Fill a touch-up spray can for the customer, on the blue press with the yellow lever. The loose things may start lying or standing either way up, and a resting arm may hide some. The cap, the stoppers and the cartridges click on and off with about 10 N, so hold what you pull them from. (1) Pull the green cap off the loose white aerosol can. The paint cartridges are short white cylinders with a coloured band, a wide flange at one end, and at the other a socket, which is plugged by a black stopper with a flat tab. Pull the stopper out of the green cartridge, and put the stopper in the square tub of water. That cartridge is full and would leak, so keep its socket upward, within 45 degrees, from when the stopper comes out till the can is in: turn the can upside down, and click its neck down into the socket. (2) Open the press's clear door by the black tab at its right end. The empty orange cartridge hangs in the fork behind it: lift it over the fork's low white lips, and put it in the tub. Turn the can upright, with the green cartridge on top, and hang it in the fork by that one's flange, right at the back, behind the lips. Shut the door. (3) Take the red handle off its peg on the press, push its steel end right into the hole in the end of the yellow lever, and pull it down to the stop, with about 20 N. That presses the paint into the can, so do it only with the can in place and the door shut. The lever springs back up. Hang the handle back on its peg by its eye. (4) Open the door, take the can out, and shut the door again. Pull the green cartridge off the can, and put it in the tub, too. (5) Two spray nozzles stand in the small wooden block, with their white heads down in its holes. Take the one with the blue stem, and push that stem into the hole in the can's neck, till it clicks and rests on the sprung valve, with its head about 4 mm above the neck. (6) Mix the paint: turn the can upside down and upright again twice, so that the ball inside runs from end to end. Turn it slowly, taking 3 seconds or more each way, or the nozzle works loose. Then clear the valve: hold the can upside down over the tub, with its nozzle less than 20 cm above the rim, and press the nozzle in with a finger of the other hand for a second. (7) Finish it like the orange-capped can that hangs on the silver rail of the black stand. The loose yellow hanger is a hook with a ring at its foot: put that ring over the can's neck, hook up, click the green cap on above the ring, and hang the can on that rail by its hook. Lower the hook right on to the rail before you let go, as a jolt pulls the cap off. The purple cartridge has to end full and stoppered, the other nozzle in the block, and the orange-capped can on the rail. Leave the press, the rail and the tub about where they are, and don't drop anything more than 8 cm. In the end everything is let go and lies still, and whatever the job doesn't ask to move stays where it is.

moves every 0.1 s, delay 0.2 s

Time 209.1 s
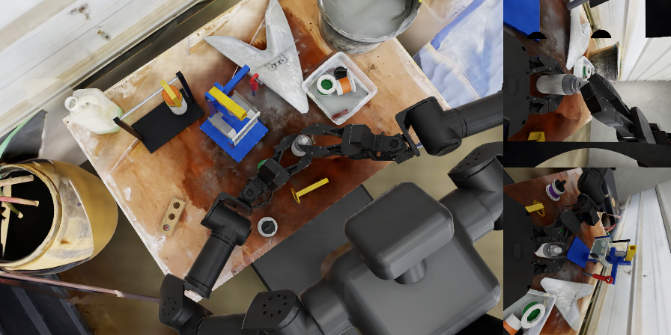C584 R537770303419556516519501598034e671715313 L543794307563533570574500433050e467746189

R505498498
hold
hold
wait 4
L500501500500500500526
L500501500500500500526
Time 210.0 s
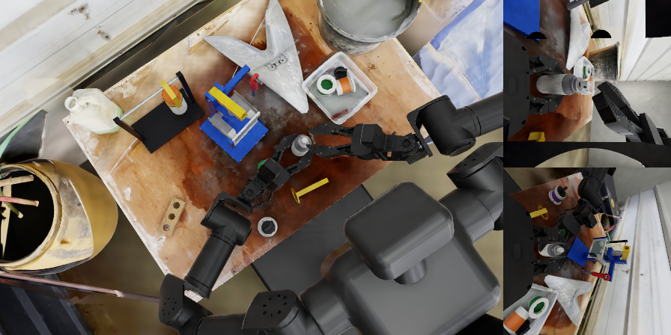C584 R542765302419557516519501598034e674703314 L543794307563533570574500433050e467746189

L500501500500500500523
L500502499500500500510
L499502499
L499503499
L499503499
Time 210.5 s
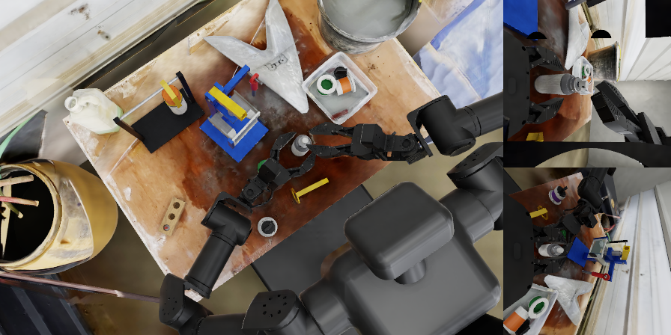C584 R542765302419556516519501598034e674702314 L543793307563532571574500433074e467747189

L499503499
R507498503500500501500 L499503499
R514497506499501502500 L499503499
R519513512496503505540 L498500498
R520527516494504508540 L497498496
R522534515494505506531 L497496496
R519535507495506509514 L492490490
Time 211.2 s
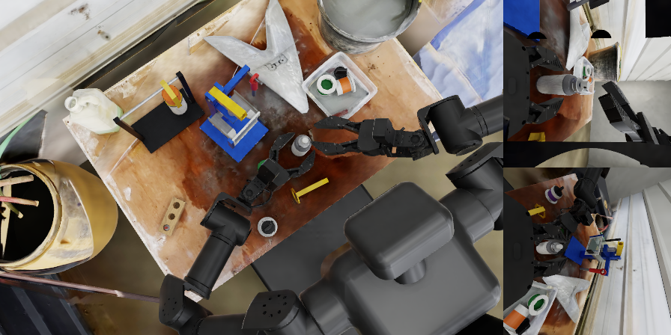C584 R545764306414549516521505598052e675695313 L542793307563532571574500433074e467746188

R516536501495506513500 L486484484
R513529497495504506500 L490489489
R509522489498504505500 L490486488
R506515482501505511500 L484481481
R509522478500505509500 L481481482
